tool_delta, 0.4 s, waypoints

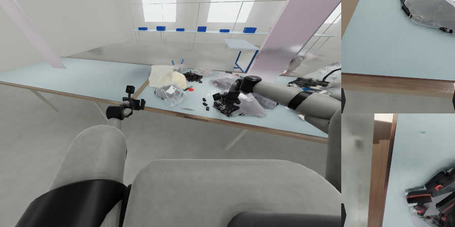R 373 430 474, 5 100 0, 10 0 100, 89. L -222 409 519, 15 44 88, 99 0 -17, 89. Base. Camera 534, 0 71 70, 100 0 0

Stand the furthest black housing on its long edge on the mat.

R500500500500500500499 L500500500 B520496512
